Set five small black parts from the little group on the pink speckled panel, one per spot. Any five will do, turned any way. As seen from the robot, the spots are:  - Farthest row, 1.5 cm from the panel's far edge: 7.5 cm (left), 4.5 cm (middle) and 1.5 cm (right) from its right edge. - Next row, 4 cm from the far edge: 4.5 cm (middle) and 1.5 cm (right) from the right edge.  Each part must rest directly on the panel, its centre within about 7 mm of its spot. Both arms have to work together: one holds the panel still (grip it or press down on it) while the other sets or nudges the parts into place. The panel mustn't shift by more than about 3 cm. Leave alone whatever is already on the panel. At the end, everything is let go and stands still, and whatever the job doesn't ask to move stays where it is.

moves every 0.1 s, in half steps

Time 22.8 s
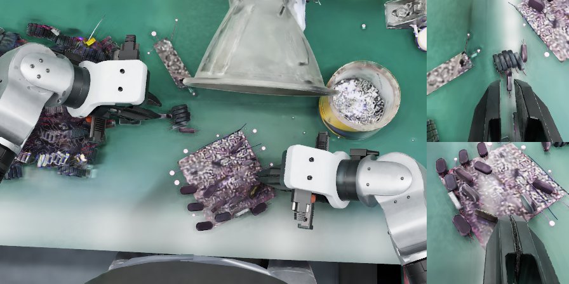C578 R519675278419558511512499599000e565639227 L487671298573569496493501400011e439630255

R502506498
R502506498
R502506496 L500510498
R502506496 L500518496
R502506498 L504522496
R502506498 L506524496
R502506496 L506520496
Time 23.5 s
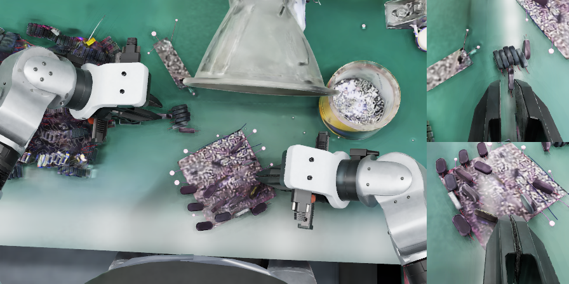C578 R519675278419557511512499599000e565639227 L487674298573569496493501400011e440631255

R502506496 L504514496
R502506498 L504508496
R502506498 L504506496
R502506496 L504506494498500500489
R502506496 L504504494498500500489
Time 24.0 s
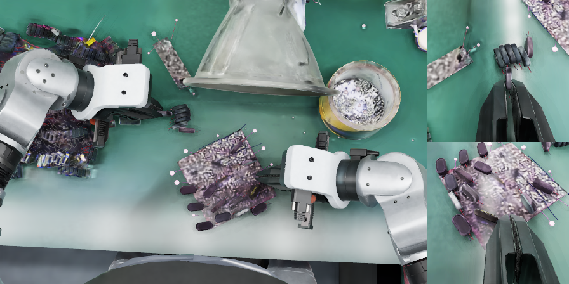C578 R519675278419557511512499599000e565639227 L487675298573569497494502400004e441632256

R502506498 L504504494
R502506498 L502504494
R502506496 L502504496
R502506496 L500496496
R502506498 L498490496
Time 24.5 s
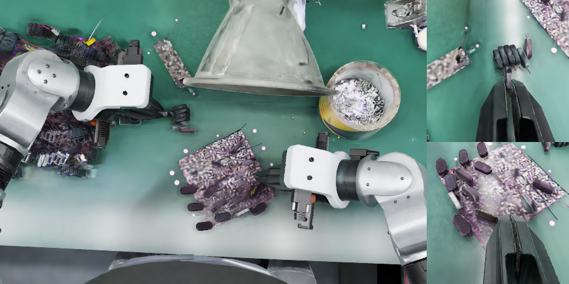C578 R519675278419557511512499599000e565639227 L487675297572569496493501400004e440632255

R502506498 L496476496
R502506498 L492464503
R502506496 L508464495502488496497
R502506498 L521474488502476496497
R502506498 L542478473504458496497
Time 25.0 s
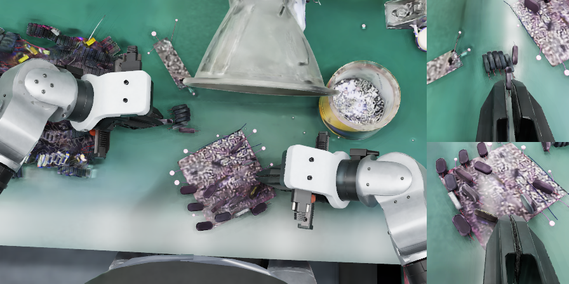C578 R519675278419557511512499599000e565639227 L488672294572570501502499400004e438632251

R502506496 L555478464504446498497
R502506496 L565480453504436498497
R502506496 L565484451504428498497
R502506496 L557492452502430500497
R502506498 L547498454502436504497
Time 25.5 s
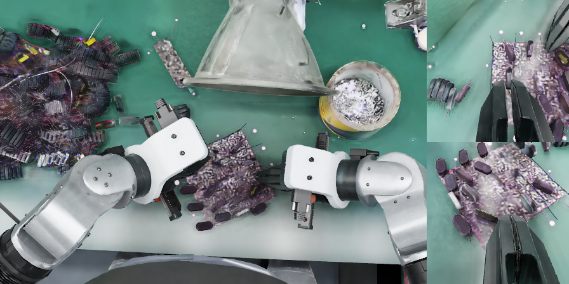C578 R519675278419557511512499599000e565639227 L503670282565567535550497413004e444643237

R502506498 L530504466503452508497
R502506498 L518508475503466508497
R502506496 L507516487502484506497
R502506496 L505520492502494502497
R502506498 L502520496
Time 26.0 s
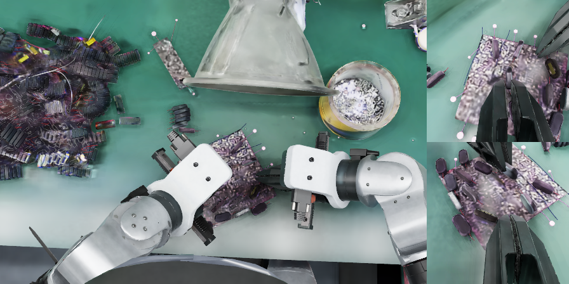C578 R519675278419557511512499599000e565639227 L506673278554569548566500425004e454648229

R502506498 L506516496
R502506496 L506510498
R502506496 L506506498
R502506498 L506502496
R502506498 L506502494
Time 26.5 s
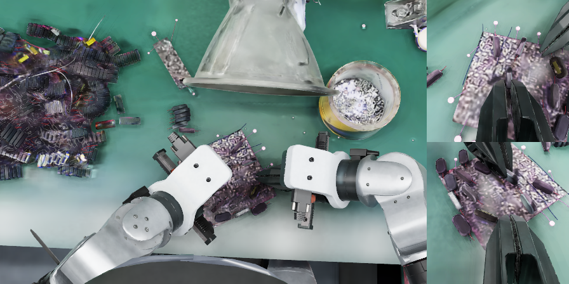C578 R519675278419557511512499599000e565639227 L506675279555568549566500425004e453648228

R502506498 L506502494
R502506496 L504502494e494498504
R502506496 L504502494e494498504
R502506498 L504502494
R502506496 L504502494
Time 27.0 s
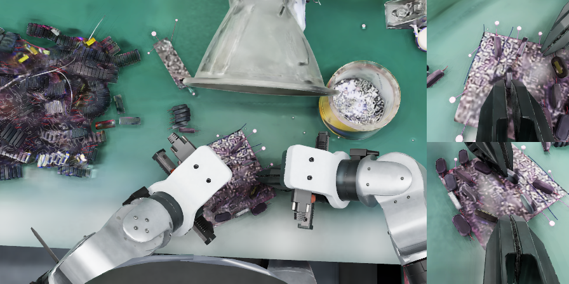C578 R519675278419557511512499599000e565639227 L506675279554568550567501425004e452648228

R502506496 L504502494
R502506498 L502502496
R502506498
R502506496
R502506496
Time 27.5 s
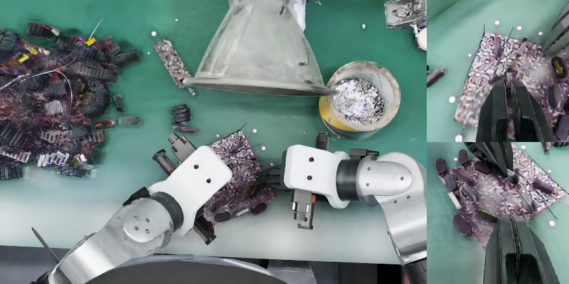C578 R519675278419557511512499599000e565639227 L506675279554568550567501426004e452648228

R502506498
R502506498 L502500498498502500514
R502506498 L502500498498502500507
R502506496
R502506496 L497494510
R502506496 L499494508
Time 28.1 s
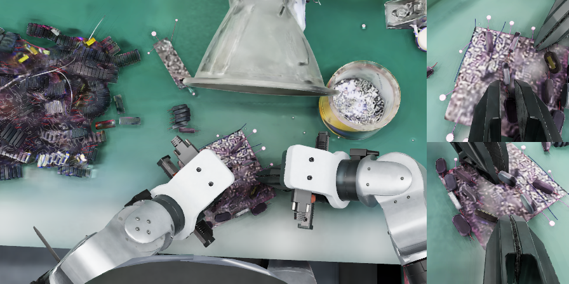C578 R519675278419557511512499599000e565639227 L507676277555569547565499424011e452648228

R502506498 L499494508
R502506498 L498496506
R502506496 L496490502
R502506496 L494484496
R502506498 L489476491
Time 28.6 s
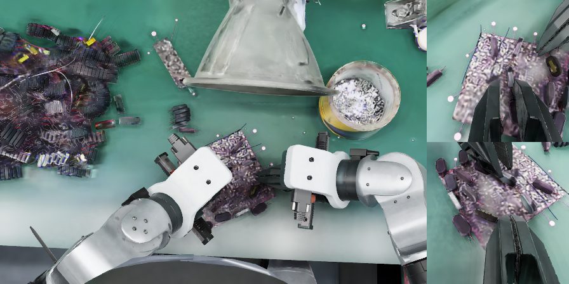C578 R519675278419557511512499599000e565639227 L506673278555568548566501425011e451647229

R502506496 L487474487
R502506496 L468478506498514500500
R502506498 L450484528498526502500
R502506498 L426492556500542500500
R502506496 L415498569498550496500
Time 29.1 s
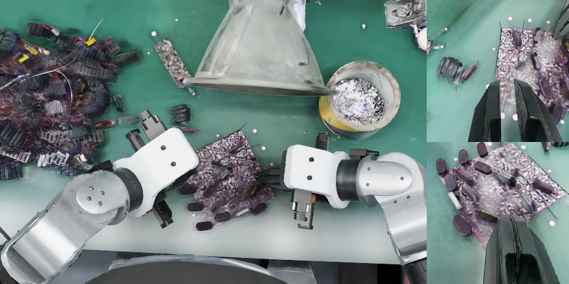C578 R519675278419557511512499599000e565639227 L495670283561570537550502413011e441642235

R502506496 L421504566498544494500
R502506498 L440502557499536492500
R502506496 L467512535500520494500
R502506496 L481522519502508500500
R502506498 L495520510
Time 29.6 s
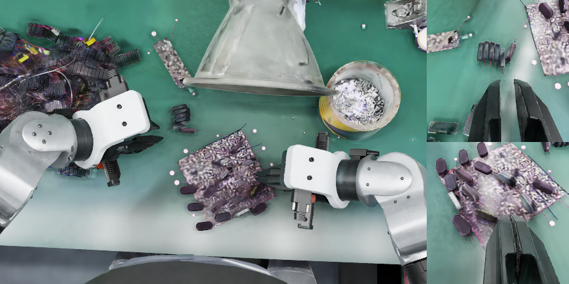C578 R519675278419557511512499599000e565639227 L487673291570568522531499405011e433633241

R502506498 L499514510
R502506496 L499510512
R502506496 L499506514
R502506496 L497502514
R502506498 L497498512
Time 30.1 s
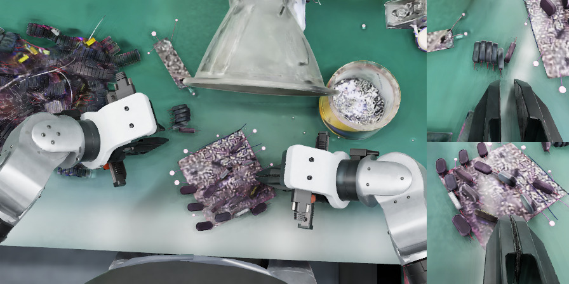C578 R519675278419557511512499599000e565639227 L488676291570568521530499405011e434635241

R502506498 L495498510
R502506496 L493498511
R502506496 L493496511
R502506498 L493496511
R502506498 L493496511
R502506496 L495498508
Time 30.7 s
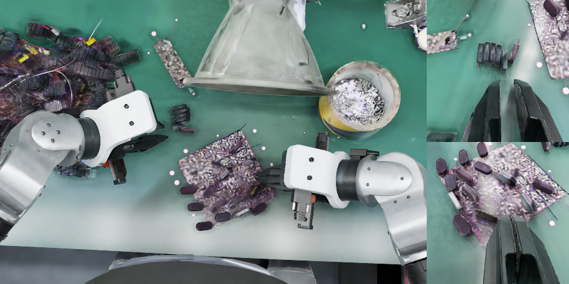C578 R519675278419557511512499599000e565639227 L488675292569568522531500405011e435635242

R502506498 L496500504
R502506498
R502506496
R502506496
R502506496
R502506496
R502506496
R502506496 L502500502
R502506498 L506500504
R502506498 L510502505
R502506496 L516504503
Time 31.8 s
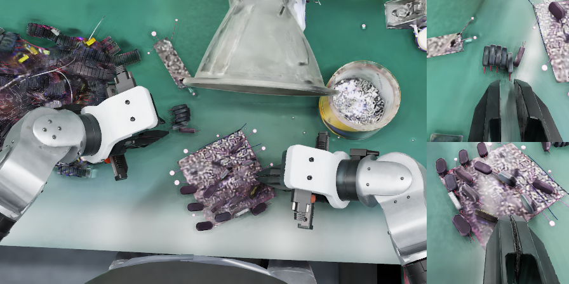C578 R519675278419557511512499599000e565639227 L489675293569568523531501405011e435635243

R502506496 L514504501
R502506498 L512504501
R502506498 L508504499
R502506496 L506504500
R502506496 L504502500500502500489
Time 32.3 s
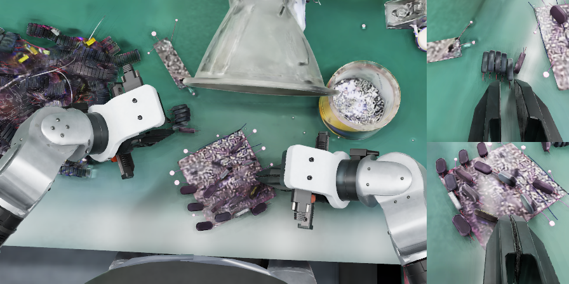C578 R519675278419557511512499599000e565639227 L490676294569569523532500405007e436636244

R502506498 L504500500500502500489
R502506498 L504500498
R502506496 L506500498
R502506496 L504500498
R502506498 L505500492
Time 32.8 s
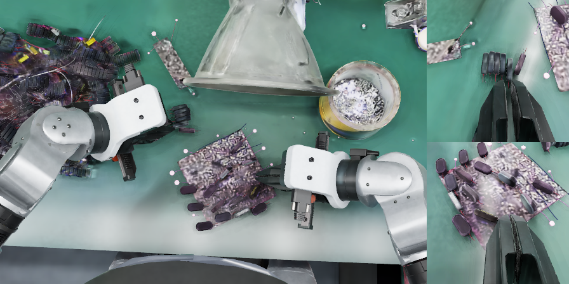C578 R519675278419557511512499599000e565639227 L491676294569569523531501405004e436636244

R502506498 L505498486
R502506496 L501492488
R502506496 L495488492
R502506496 L492476499
R502506496 L494466498
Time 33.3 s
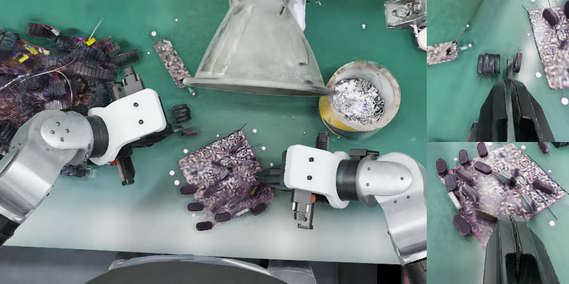C578 R519675278419557511512499599000e565639227 L490673292568569523531502405004e435635243

R502506496 L498474496
R502506496 L500484498
R502506498 L500494500
R502506498
R502506496
R502506496
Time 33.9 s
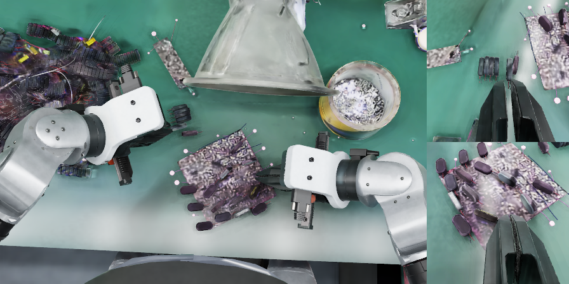C578 R519675278419557511512499599000e565639227 L490671292569569523531501405004e435634243

R502506498
R502506496
R502506496
R502506498
R502506496
R502506496
R502506496
R502506498 L515496491
R502506496 L531492480
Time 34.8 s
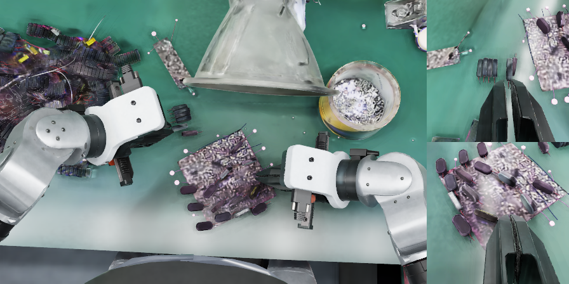C578 R519675278419557511512499599000e565639227 L491670291569569523531501405004e435635243

R502506496 L552494466500498500497
R502506498 L565502457
R502506496 L557510460498498500497
R502506496 L542518467
R502506498 L521524482
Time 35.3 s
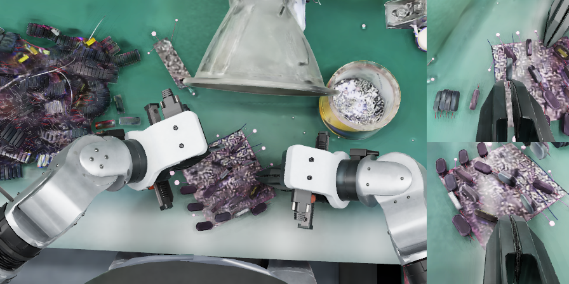C578 R519675278419557511512499599000e565639227 L503670284570568524532500405004e440639243

R502506498 L507530491
R502506496 L502528496
R502506496 L504524496
R502506498 L504516496
R502506496 L504512496
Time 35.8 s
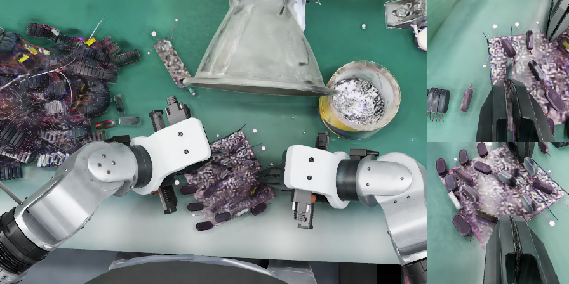C578 R519675278419557511512499599000e565639227 L503674284569568524532500405004e441640242

R502506496 L502508496
R502506498 L502508496
R502506496 L502506496
R502506496 L502506496
R502506498 L502504498
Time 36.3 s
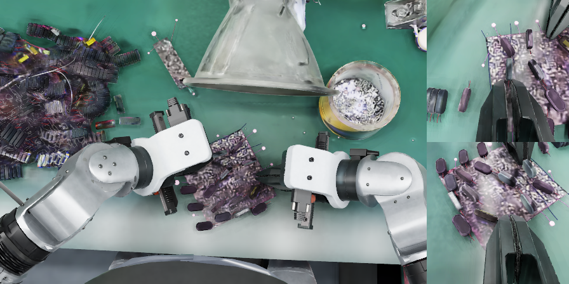C578 R519675278419557511512499599000e565639227 L503675283569568524532500405004e441640241

R502506496 L502504498
R502506496
R502506498
R502506496
R502506496
R502506498
R502506496
R502506496
R502506498 L496498504
R502506498 L492498507
R502506498 L492498507
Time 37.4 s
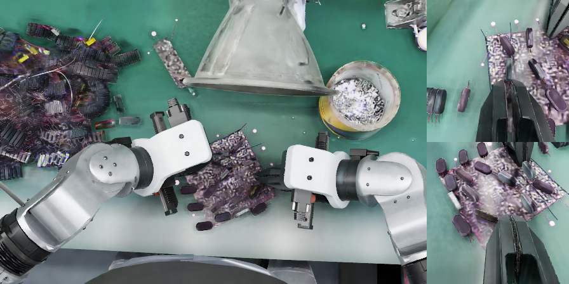C578 R519675278419557511512499599000e565639227 L503675284569568524532500405004e441640241

R502506496 L494500506
R502506496 L498500502500498500514
R502506498 L496500502500498500507
R502506498
R502506496
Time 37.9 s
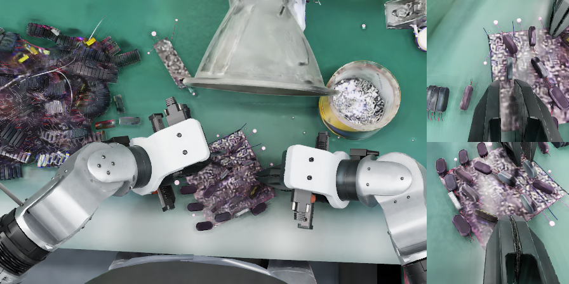C578 R519675278419557511512499599000e565639227 L503675284569568524533500405011e440640241

R502506496
R502506498
R502506496
R502506496 L496492498
R502506498 L494486496
R502506496 L490476495
R502506496 L489472493
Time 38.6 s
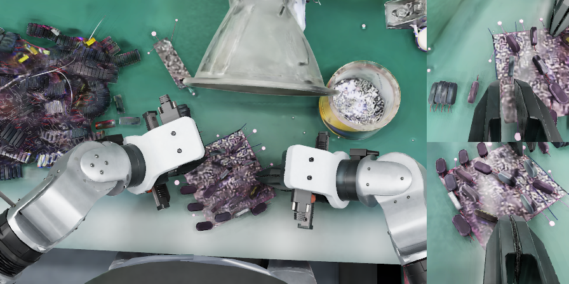C578 R519675278419557511512499599000e565639227 L501673284568569525533502406011e439639241

R502506498 L484474503
R502506496 L483478513
R502506498 L476484528500504500500
R502506498 L471490538
R502506496 L473500536
